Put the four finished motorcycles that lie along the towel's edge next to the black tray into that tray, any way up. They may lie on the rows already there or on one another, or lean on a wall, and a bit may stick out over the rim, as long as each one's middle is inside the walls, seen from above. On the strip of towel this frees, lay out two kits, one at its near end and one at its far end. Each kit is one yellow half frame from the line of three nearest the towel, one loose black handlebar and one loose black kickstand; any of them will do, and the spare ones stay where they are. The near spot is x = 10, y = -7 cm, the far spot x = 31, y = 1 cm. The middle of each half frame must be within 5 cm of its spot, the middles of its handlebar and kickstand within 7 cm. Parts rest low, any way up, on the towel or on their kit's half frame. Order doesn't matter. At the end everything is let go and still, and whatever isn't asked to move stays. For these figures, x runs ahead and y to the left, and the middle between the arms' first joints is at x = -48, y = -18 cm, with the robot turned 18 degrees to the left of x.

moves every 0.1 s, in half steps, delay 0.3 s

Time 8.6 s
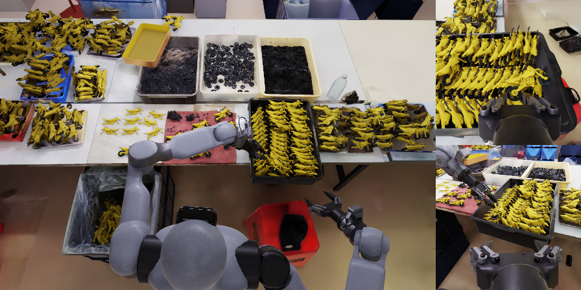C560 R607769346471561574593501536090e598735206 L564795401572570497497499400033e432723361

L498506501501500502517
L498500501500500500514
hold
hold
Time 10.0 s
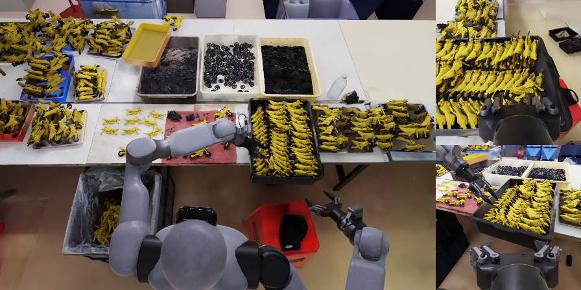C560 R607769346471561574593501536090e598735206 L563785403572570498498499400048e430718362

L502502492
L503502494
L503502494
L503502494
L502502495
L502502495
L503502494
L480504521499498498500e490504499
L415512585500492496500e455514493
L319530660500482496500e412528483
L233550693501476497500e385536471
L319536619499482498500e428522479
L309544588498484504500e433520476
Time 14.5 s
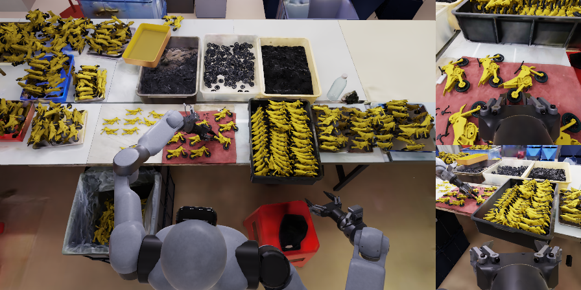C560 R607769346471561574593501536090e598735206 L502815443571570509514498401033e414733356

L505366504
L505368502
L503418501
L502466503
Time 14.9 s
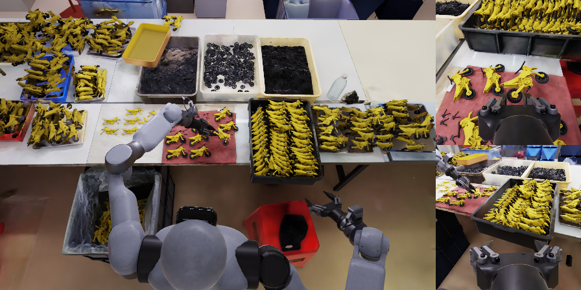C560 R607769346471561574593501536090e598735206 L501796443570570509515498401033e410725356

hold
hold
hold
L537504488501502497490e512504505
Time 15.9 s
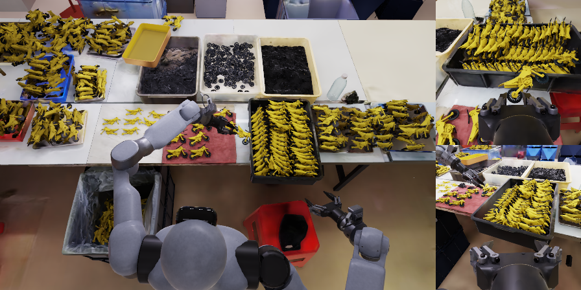C560 R607769346471561574593501536090e598735206 L537788429577564501503498400033e421724359

L584492434498510492490e535512501
L507494501
L496496509
L498496505
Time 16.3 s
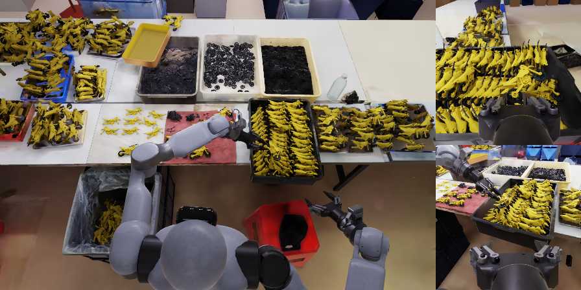C560 R607769346471561574593501536090e598735206 L566787412582557495496498400033e433728361

L498496505
L500496504
L500496504
L499496503
L499496503
hold
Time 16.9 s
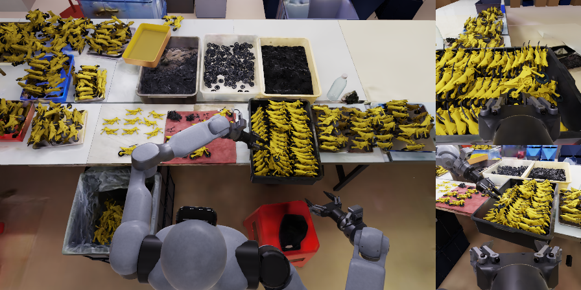C560 R607769346471561574593501536090e598735206 L565787413582557496497498400033e434729361

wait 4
L501526502
L500548500
L499550498
L500536496
L501524497
L501518497501500502514
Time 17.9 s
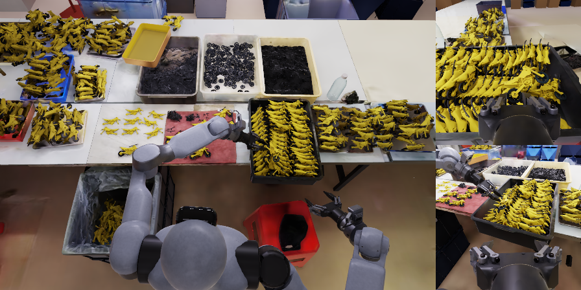C560 R607769346471561574593501536090e598735206 L565791414583556496497498400033e434731360

L501514497501500502514
L501506497501500502511
L502506495
L502506495
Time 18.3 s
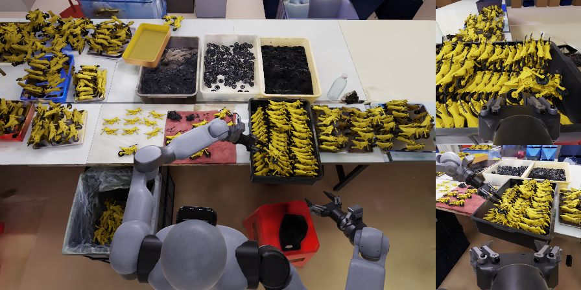C560 R607769346471561574593501536090e598735206 L565794414583556497497499400042e435732360

L500508496
L498508497
L498472497498500501523
L500436496498500501523
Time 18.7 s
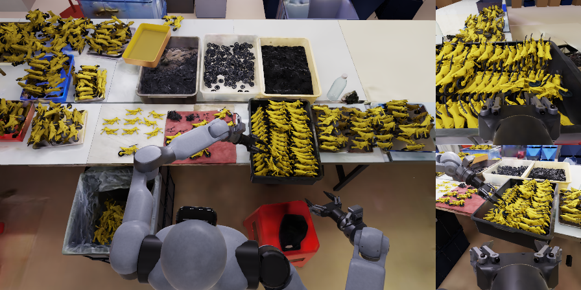C560 R607769346471561574593501536090e598735206 L566794414583556497497499400045e435732360

L503444501502502499516
L503478498
L500506496
L500508496
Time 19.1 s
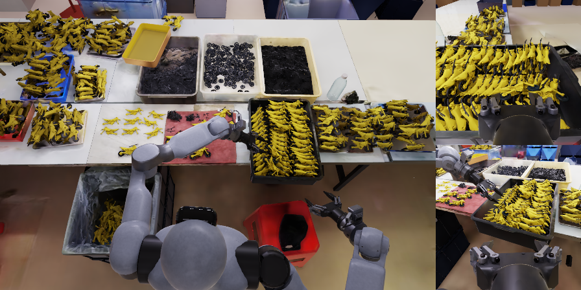C560 R607769346471561574593501536090e598735206 L565787414583556497498498400065e434730360

L500508496
L500508496
L500508496
L500508496
L498506497
L499504498
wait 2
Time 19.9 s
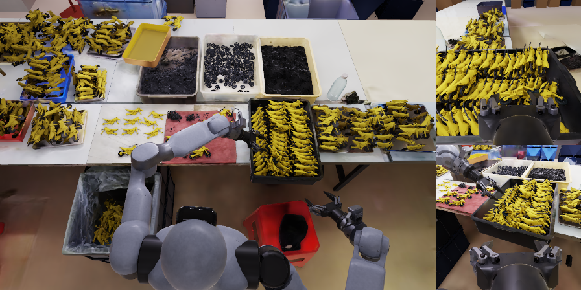C560 R607769346471561574593501536090e598735206 L566785414583556497497499400067e433729361

L438510565499484507500e475506496
L283532697499450519500e420518485
L309520673499456514500e429514488
L233528686494444517500e415516479
L257528636491452517500e431516479
L317518604496462509500e444510483
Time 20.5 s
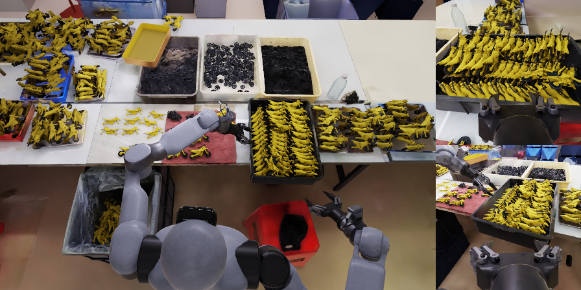C560 R607769346471561574593501536090e598735206 L535790440575564516521500402067e424731359

L456502523498490501500
L520494491
L506496499
L501496502
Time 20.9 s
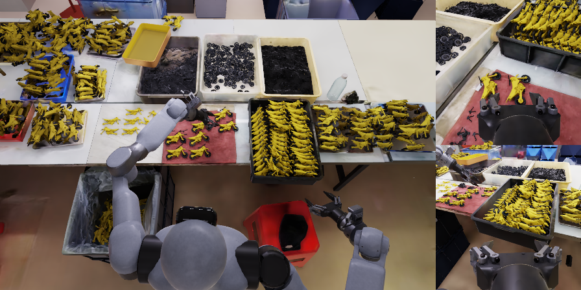C560 R607769346471561574593501536090e598735206 L503794457565571528541499409067e413732356

L499496503
L501496502
L501496502
L501496502
L501496502
L501496502
L501496502
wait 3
L509524504
L518552508
L523572508
L517578509
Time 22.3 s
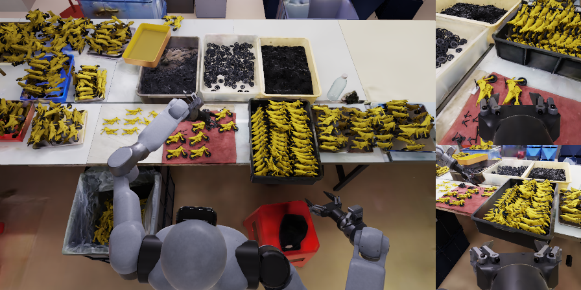C560 R607769346471561574593501536090e598735206 L506794457566570528540498408067e416734356

L522572515
L529570515
L525554511
L509538508
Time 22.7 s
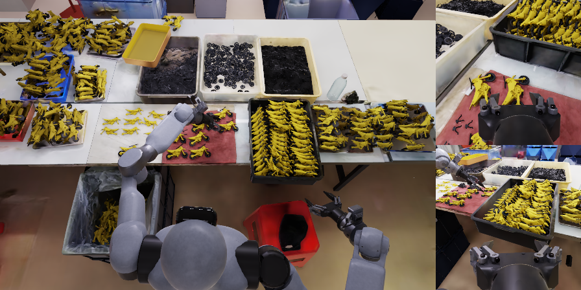C560 R607769346471561574593501536090e598735206 L512807459566570528540498408067e425737357

L502526508
L499518503501500502460
L499512498500502500460
L496508498500502500468
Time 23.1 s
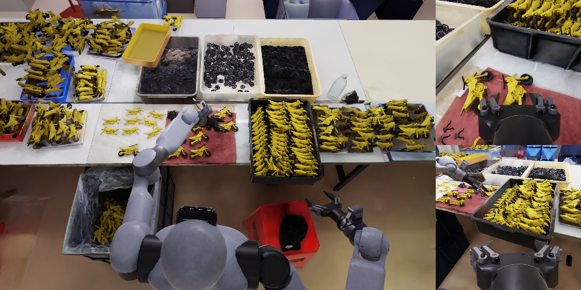C560 R607769346471561574593501536090e598735206 L516814461566570528540498409067e435740358

L495506498501500502483
L499504498501500502483
L498506497498500501483
L498484497
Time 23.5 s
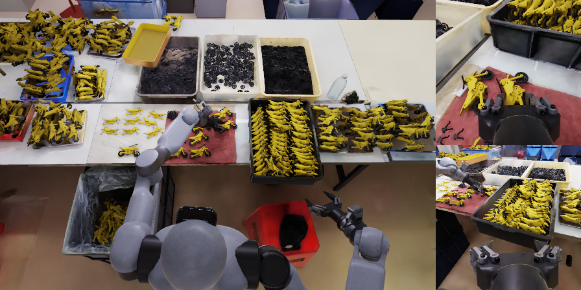C560 R607769346471561574593501536090e598735206 L516815461566569528540498408043e436740358

L499462498
L501416502
L502384503
L505366504
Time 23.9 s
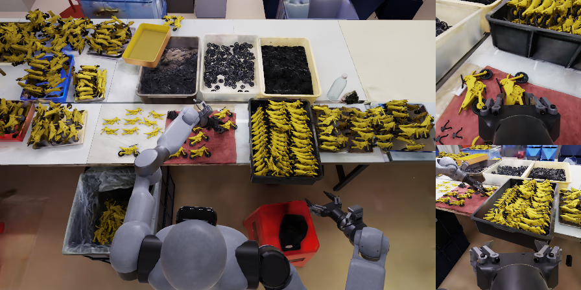C560 R607769346471561574593501536090e598735206 L516813460566571527540498408043e434738358

L505368502e466430510
L505420497e481452506
L497476499
L495510496
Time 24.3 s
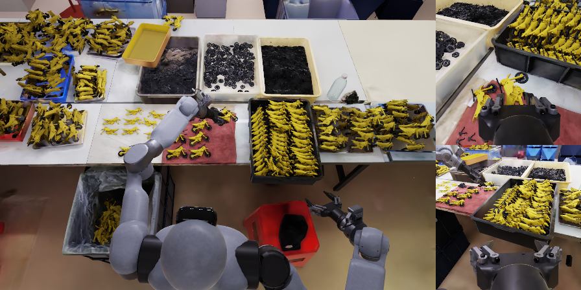C560 R607769346471561574593501536090e598735206 L516793461566570527540497409043e428731360

L497508499
L497504499
L497504499
L499504498
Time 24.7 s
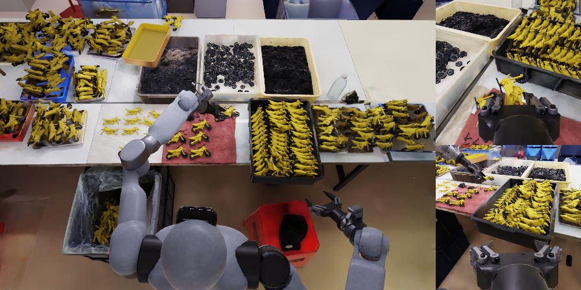C560 R607769346471561574593501536090e598735206 L516785461566570527540498408043e426726360

L499504498
L499504498
L499504498
L499504498
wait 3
L524502486502504499490e500504500
L588504452506512494490e509510500
L662504401509522488490e518520499
L711506345506530483490e527528499
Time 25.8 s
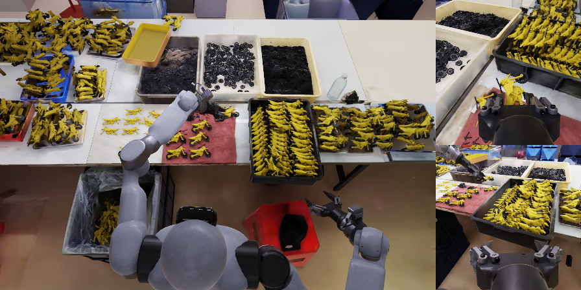C560 R607769346471561574593501536090e598735206 L517786461566570527540499408043e426727360

L712502318504530482490e529528498
L669498328502524483490e521524497
L605496378500518488490e512516498
L542500444500508496490e506508499
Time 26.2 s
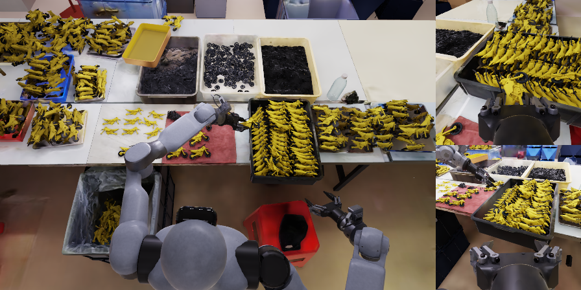C560 R607769346471561574593501536090e598735206 L548786441576562521527500404043e429730360

L508498491
hold
hold
hold
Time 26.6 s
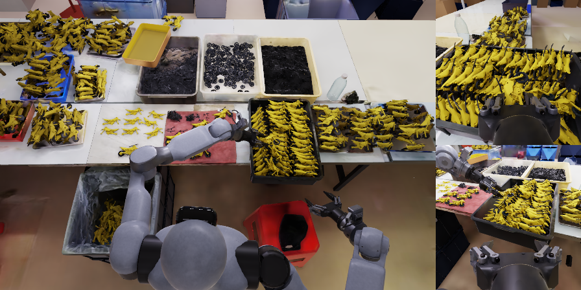C560 R607769346471561574593501536090e598735206 L566786421581557514518499402043e432733360

L498520501
L498540501
L498542501
L500528500
L503510501500500500514
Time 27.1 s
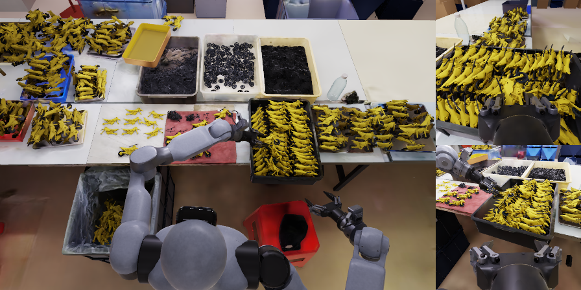C560 R607769346471561574593501536090e598735206 L566788421582556514518499402043e432733360

L500506500500500500507e504492502
Le502490503
hold
L502496503
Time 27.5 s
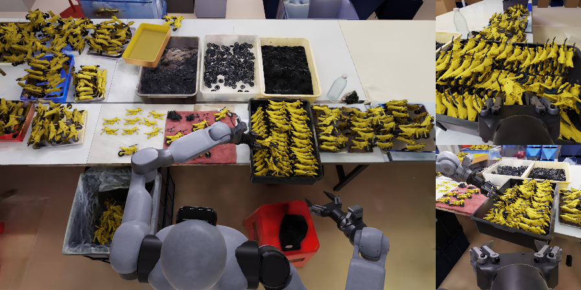C560 R607769346471561574593501536090e598735206 L566793421582556514518498402050e432735359

L502496503
L501460502
L501426502
L503436505
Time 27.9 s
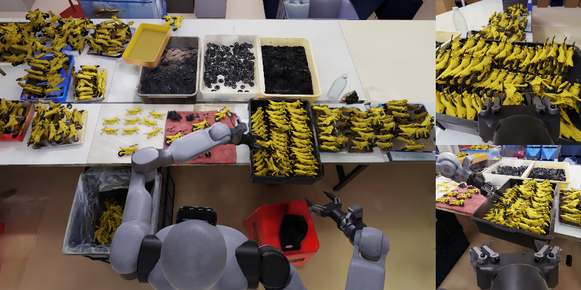C560 R607769346471561574593501536090e598735206 L566793421581556514518498402050e432734360

L503470505
hold
hold
L495500507500498500500e498496501
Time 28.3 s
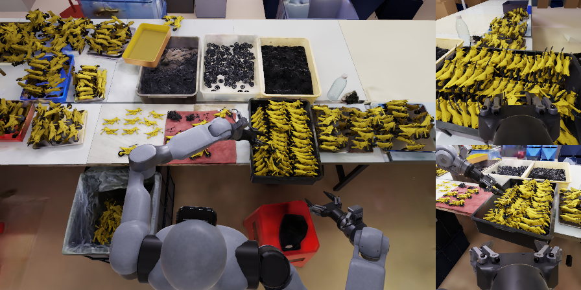C560 R607769346471561574593501536090e598735206 L566784421581556514518499402050e431730360

L482502529500488500500e491492500
L459506562498474501500e482486501
L437512587498464501500e475480500
L410520604497454502500e469474499
L381528611496448505500e465472499
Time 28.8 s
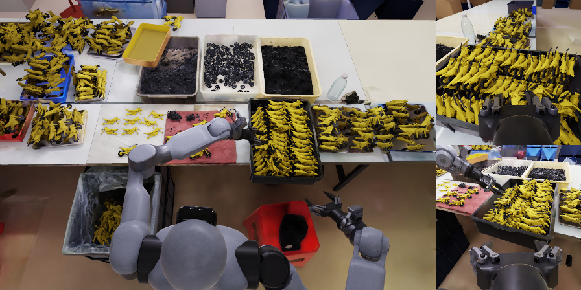C560 R607769346471561574593501536090e598735206 L563785427580556521527497404050e429729360

L358534611494444510500e462470498
L341538602493442511500e463470496
L334540585493444511500e465472495
L333540567492448514500e467474494
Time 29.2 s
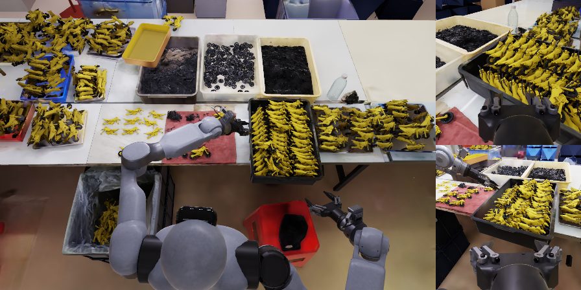C560 R607769346471561574593501536090e598735206 L544789446568559543557495418050e424725360

L351534546492456514500e474478494
L385524528494466510500e479482496
L430514514497480506500e489488497
L473504506499494503500e497494499
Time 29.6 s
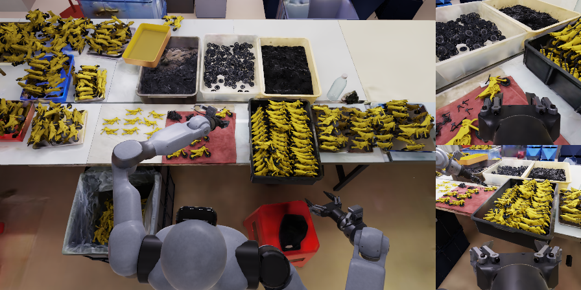C560 R607769346471561574593501536090e598735206 L511797462542567561585496447050e417720359

L495498503
hold
L499496503
L501496502
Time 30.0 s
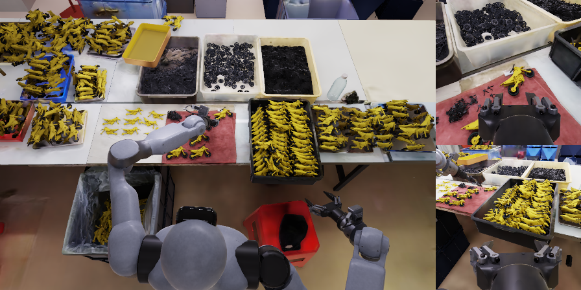C560 R607769346471561574593501536090e598735206 L498800464531570564591498458050e415718359

hold
hold
hold
L507524517
L513548532
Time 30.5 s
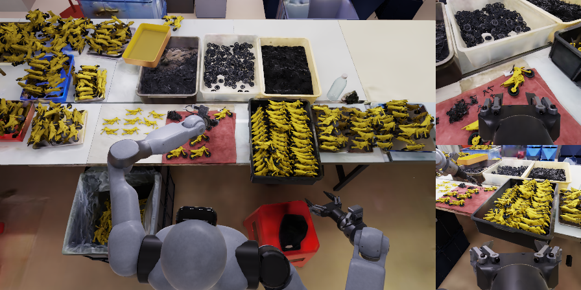C560 R607769346471561574593501536090e598735206 L498800464532570564591498458050e416719359

L508550526
L504552528
L510554538
L510552529
L502536520
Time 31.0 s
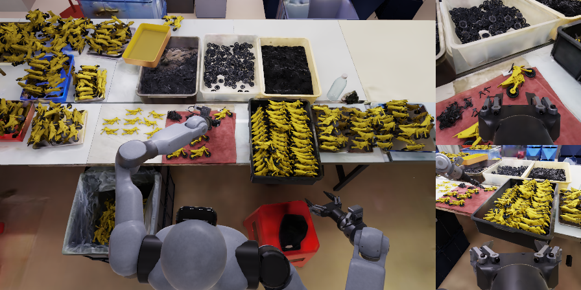C560 R607769346471561574593501536090e598735206 L501807469532570564590498457050e421722360

L498522517
L500512509501500502468
L498508501499500503468
L498504501498500501477
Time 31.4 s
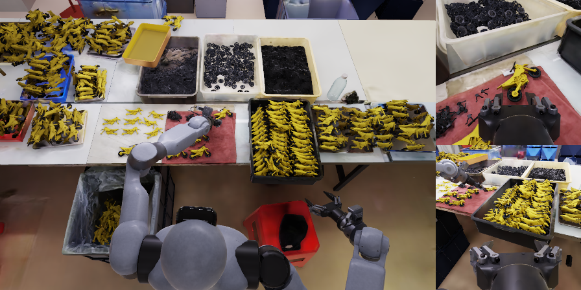C560 R607769346471561574593501536090e598735206 L503815474532570564591498458050e430727361

L500504500500500500486
L499504498500500500486
L501504497500500500486
L499482498
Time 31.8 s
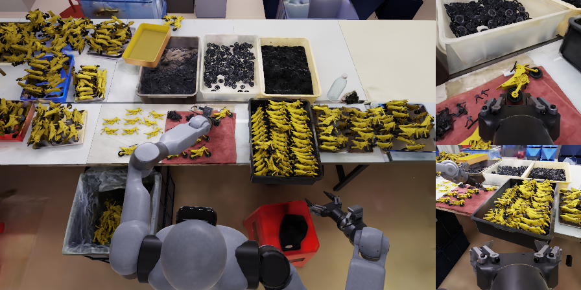C560 R607769346471561574593501536090e598735206 L503815475531570564590499457033e431728361

L499462498
L501416502
L504384502
L506366503
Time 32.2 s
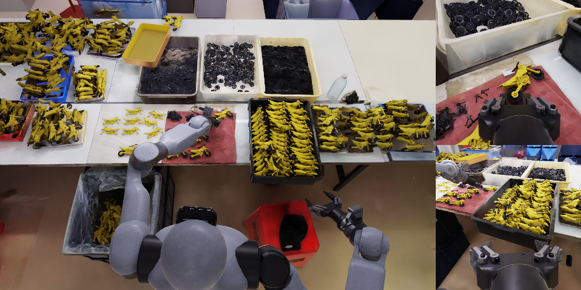C560 R607769346471561574593501536090e598735206 L503814474531570564590499457033e430726361

L505370502
L507422501
L505470502e502478499
L502504496e504492500
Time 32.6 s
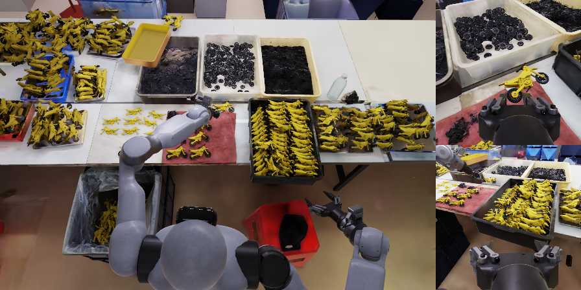C560 R607769346471561574593501536090e598735206 L502790474531570564591499458033e425715361

hold
L506498499
L504500500
L502500499
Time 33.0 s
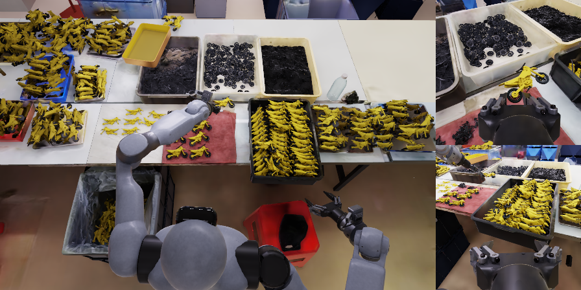C560 R607769346471561574593501536090e598735206 L502786475531570564591499458033e424711361

hold
hold
hold
hold
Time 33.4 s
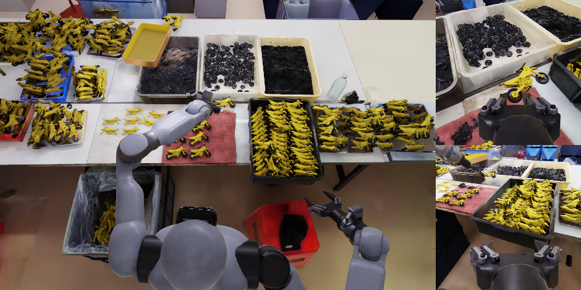C560 R607769346471561574593501536090e598735206 L503786474531570564590499457033e425711361

L578498467503518498490e520498503
L746496374509560495490e560496508
L714500383505552497490e554498506
L747506319503564494490e565498505
L701502331508558493490e552496503
L643508368502540496490e542498501
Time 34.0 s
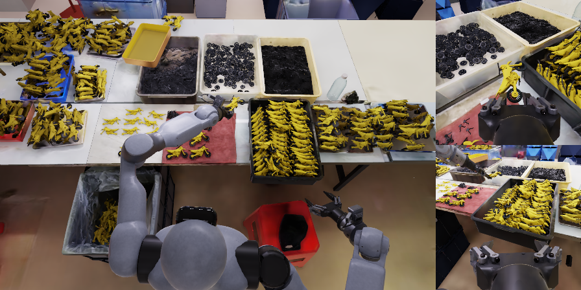C560 R607769346471561574593501536090e598735206 L536786457550567555575498434033e431710362

L531506462500510500490
L486500512
L495498507
L498500504
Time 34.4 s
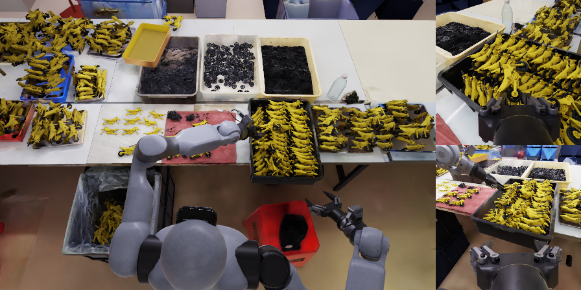C560 R607769346471561574593501536090e598735206 L561786436565564542556498417033e440710362

L498500504
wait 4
L499520503
L499540503
L500544496
L502532492
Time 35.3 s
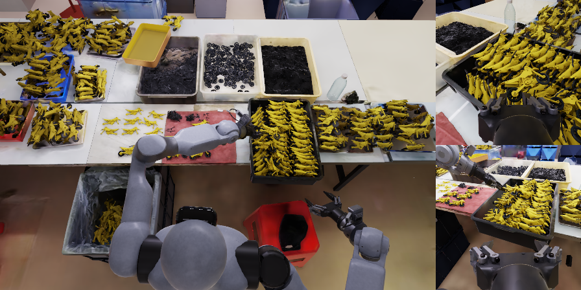C560 R607769346471561574593501536090e598735206 L560786437564563543556499417033e439710362

L502512496498500501514
L502506499498500501514e500514500
L502504496500502500512e497512499
L504502495
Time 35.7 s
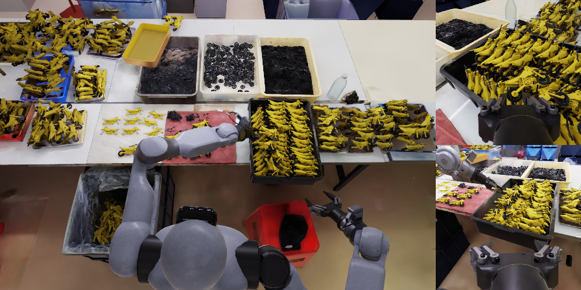C560 R607769346471561574593501536090e598735206 L560792437564563543557499418034e440713362

hold
L501502497
L501502497
L501468497
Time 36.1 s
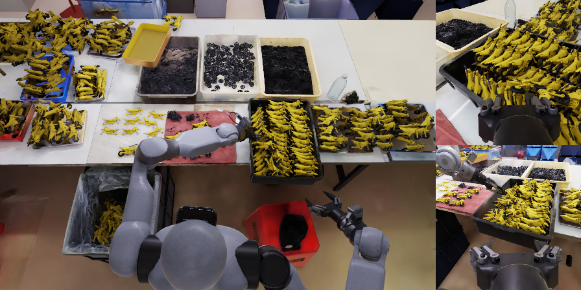C560 R607769346471561574593501536090e598735206 L560792437564563543556499417046e440714362

L501432497
L504440500
L506474499
L501504493
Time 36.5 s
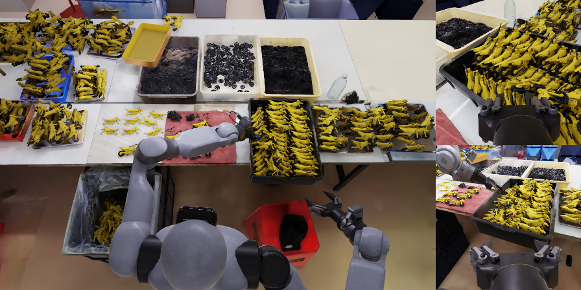C560 R607769346471561574593501536090e598735206 L560790437564564543556499417046e439713362

L501504493
L500504496
L500504496
L500504496
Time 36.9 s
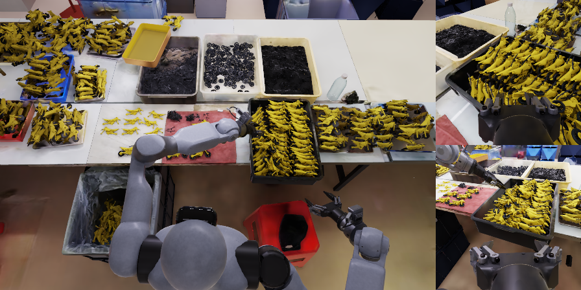C560 R607769346471561574593501536090e598735206 L560783437564563543556499417046e438710362

L501504497
L501504497
L500504496
L500504496
L500504496
L500504496
L495502503497496499500e497502499
L476498527498486497500e491504500
L448492559501474493500e479504500
L413488586500462491500e468504500
L379492603497450490500e460506498
L347496612496440489500e454506496
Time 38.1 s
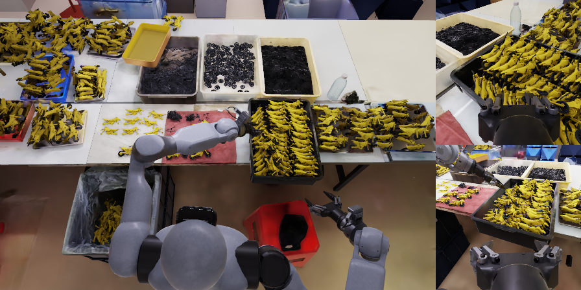C560 R607769346471561574593501536090e598735206 L555783443561562549564497423046e436710362

L315504607494432490500e449506495
L284516593492424493500e445508492
L263530568485420495500e443508489
L254540536481420495500e442508487
